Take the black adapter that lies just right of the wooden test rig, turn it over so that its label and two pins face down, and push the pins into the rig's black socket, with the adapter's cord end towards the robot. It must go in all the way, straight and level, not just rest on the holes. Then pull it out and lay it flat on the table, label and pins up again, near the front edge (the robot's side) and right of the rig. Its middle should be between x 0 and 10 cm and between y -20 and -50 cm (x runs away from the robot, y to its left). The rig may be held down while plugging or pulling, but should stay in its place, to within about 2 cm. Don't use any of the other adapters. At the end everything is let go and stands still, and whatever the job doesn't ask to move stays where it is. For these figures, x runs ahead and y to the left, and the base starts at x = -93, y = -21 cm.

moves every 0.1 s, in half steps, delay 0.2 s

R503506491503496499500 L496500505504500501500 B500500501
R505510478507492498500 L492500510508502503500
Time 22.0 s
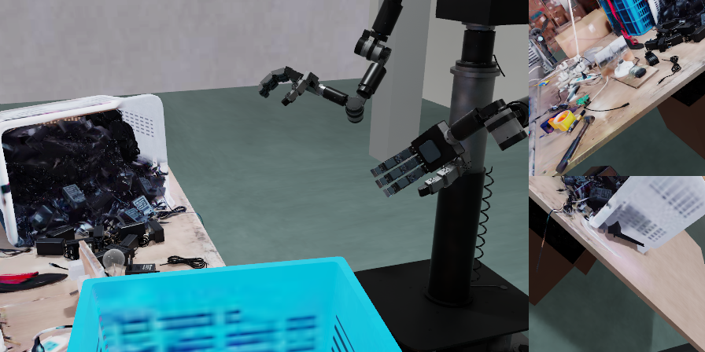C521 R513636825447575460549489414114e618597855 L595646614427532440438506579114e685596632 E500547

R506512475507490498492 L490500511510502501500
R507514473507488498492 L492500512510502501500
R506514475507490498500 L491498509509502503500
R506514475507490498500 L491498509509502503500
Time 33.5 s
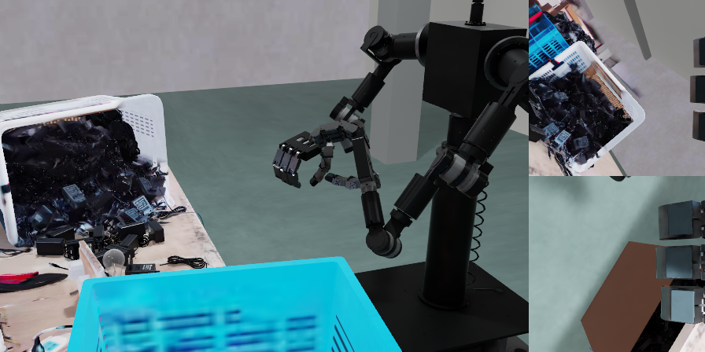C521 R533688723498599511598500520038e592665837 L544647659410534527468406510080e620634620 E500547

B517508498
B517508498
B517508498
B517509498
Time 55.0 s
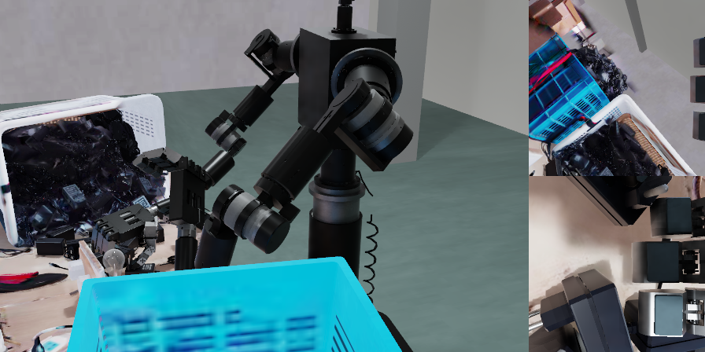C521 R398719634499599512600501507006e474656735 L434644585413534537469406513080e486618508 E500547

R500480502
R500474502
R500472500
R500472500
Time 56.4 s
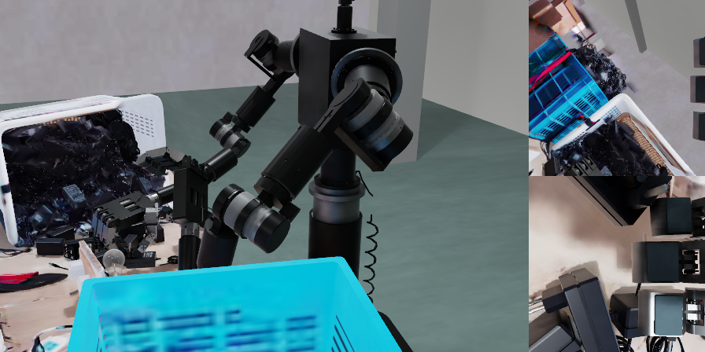C521 R400708633500600507600499508006e476657739 L436643586413534537469406513080e486617507 E500547

R513478495482496498500 L509498506
R511478496484498499500 L509498506
R511476494482498500500 L509498506
R513478495482496500500 L509498504
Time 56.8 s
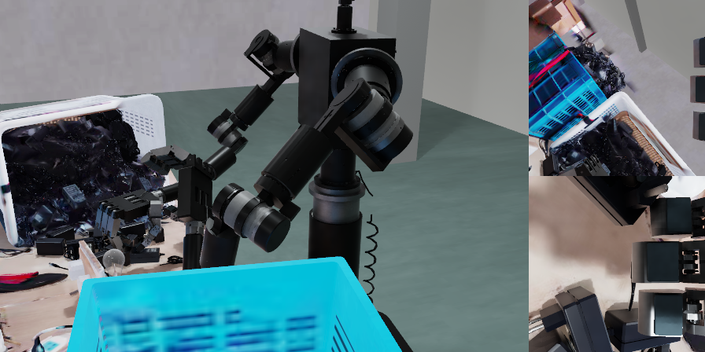C521 R403703632501600493599500511006e474657745 L438643588413534537469406513080e486616506 E500547

R513476495484496501500 L509496504
R511476496484496501500 L509496506
R511476494482496498500 L509498506
R513478495482498498500e511504504 L509498504
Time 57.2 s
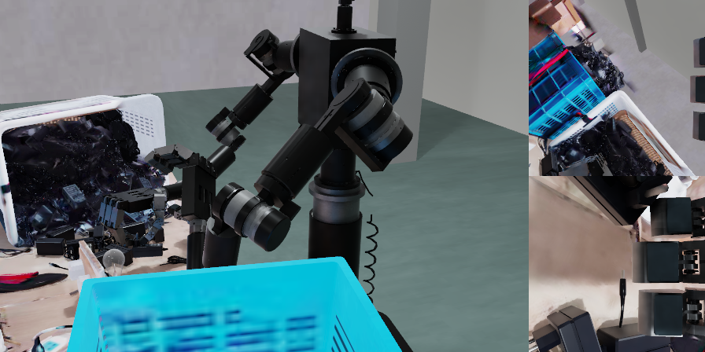C521 R406698630503598479599500513006e472657748 L440642589413534537469406513080e486616506 E500547

R513478495482498500500e518508502 L509498504
R513480495484496501500 L507498506
R515478495484496501500 L507498506
R513476495482498500500 L509498504
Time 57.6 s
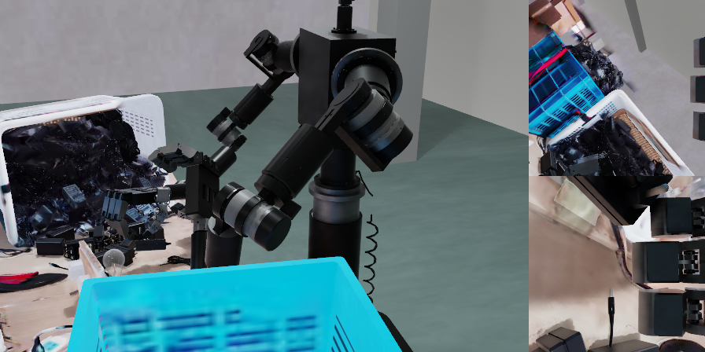C521 R409693629504594465599501516006e473657750 L442642590413534537469406513080e487615505 E500547

R514478493482498498500 L509498504
R514478493482496498500 L509496506
R516476493482496500500e518506492 L509496506
R515478495484496501500e523508489 L509498506
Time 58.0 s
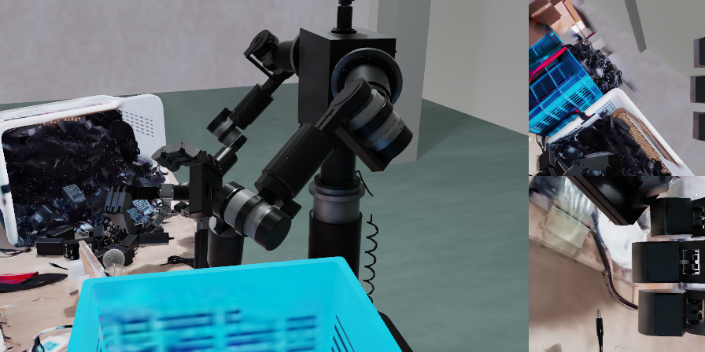C521 R412688628506588453598503517006e474657749 L444642591413534537469406513080e487615505 E500547

R515480495484496499500 L509498506
R516480493482498496500 L509498504
R514476493483498494500 L509498504
R514476493483496494500 L509498506
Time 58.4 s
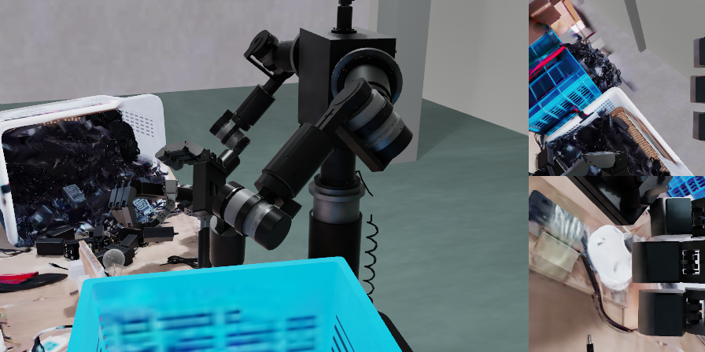C521 R415684627508581442598504520006e476658748 L446641592413534537469406513080e487615504 E500547

R514476493483496494500 L509498506
R516476493485498493500 L509498506
R516476493484498490500e521506490 L509498506
R513480495484496490500e519506488 L507498504
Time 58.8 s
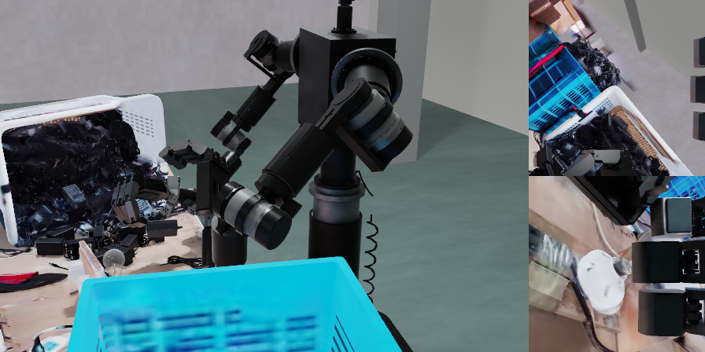C521 R418679626513572432598502522006e478659745 L448641594413534537469406513080e487615504 E500547

R516480493486496491500 L507496504
R516478493486498489500 L509496506
R516476493486498489500 L509498506
R514476493486496491500 L509498504
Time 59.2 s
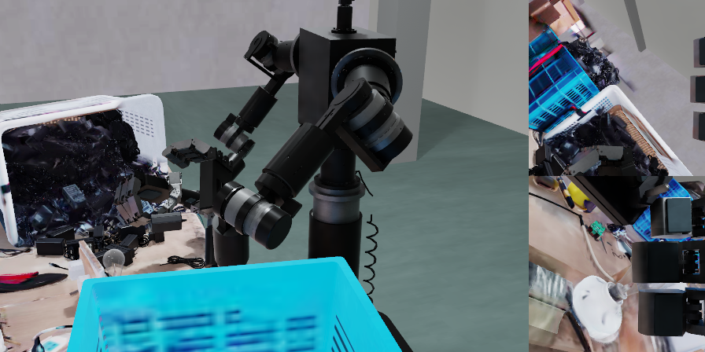C521 R421675624520563425597498524006e481660743 L450641595413534537469406513080e487614504 E500547

R514478493484496490500 L509498504
R514478493484498488500 L509498506
R516476493484498488500 L509498506
R516478493486496489500 L509498506
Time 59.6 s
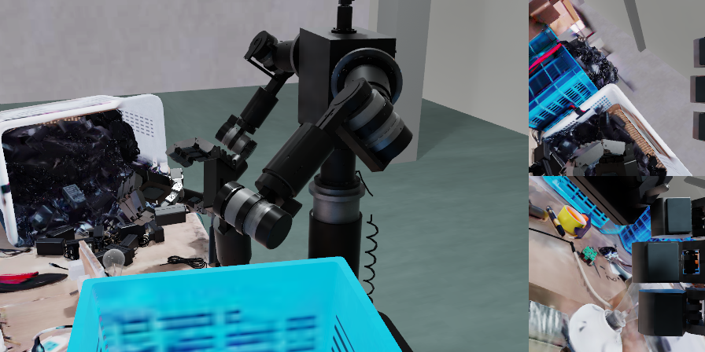C521 R424670623527551418596493527006e483660741 L452640596413534537469406513080e487614504 E500547

R514478493486496491500 L507498504
R513476495484496490500 L509498504
R516476493484496488500 L509496506
R516478493486498489500 L509498506
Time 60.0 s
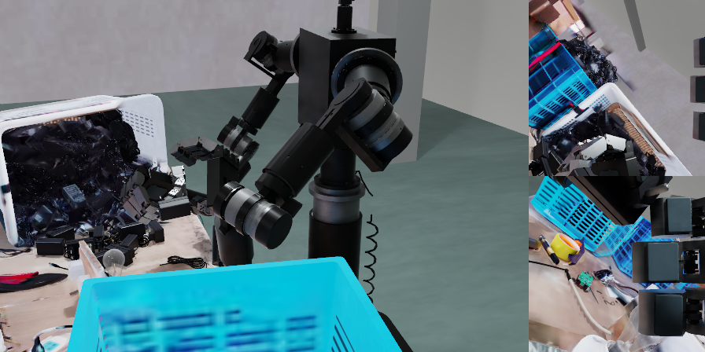C521 R428665621533539414594489531006e485661739 L454640597413534537469406513080e487614504 E500547

R516478493486498489500 L509498504
R514476493484496488500 L509498506
R514476493484496490500 L509498506
R514478493486498491500 L507498504
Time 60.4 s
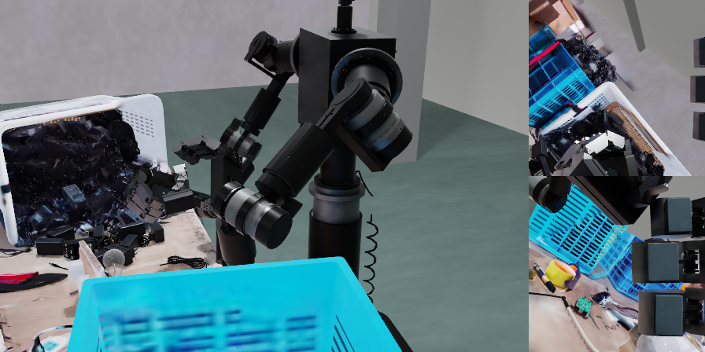C521 R431660620538526411592484535006e487661737 L456640598413534537469406514080e487614503 E500547

R514478493486498491500 L507498504
R513480495488496491500 L507498506
R511482496490496492500 L507498506
R509484496490498492500 L505498503
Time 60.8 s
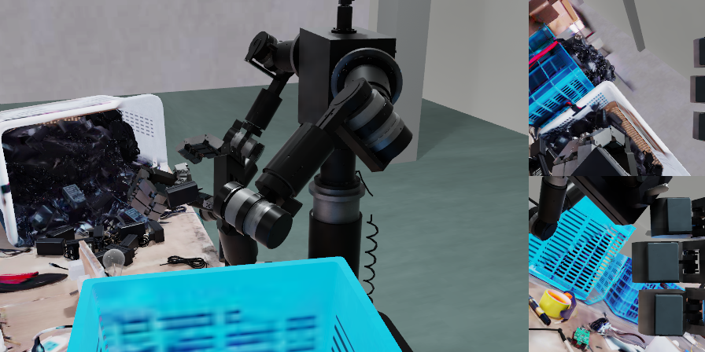C521 R434656619542513410590482539006e490661733 L457639599413534537469406513080e487614503 E500547

R509486496491498494500 L505498503
R509488496491498494500 L505498503
R507488497493500494500 L505498503
R507488495493500494500 L505498503
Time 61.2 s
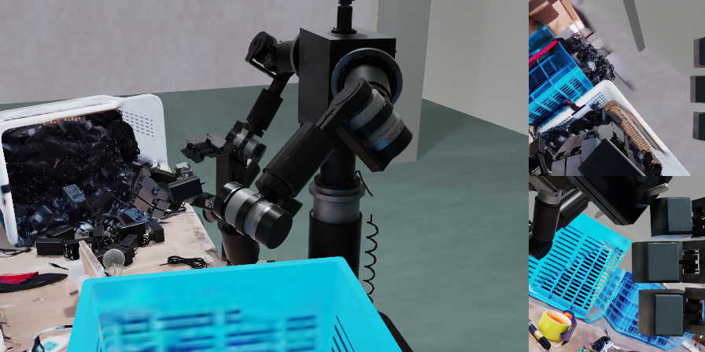C521 R436653618544504410588480542006e491661732 L459639600413534537469406514080e487614504 E500547

R507490497493498494500 L503498503
R507490497495498497500 L503498503
R504492499497498497500 L504500501
R505492497497498497500 L504500501
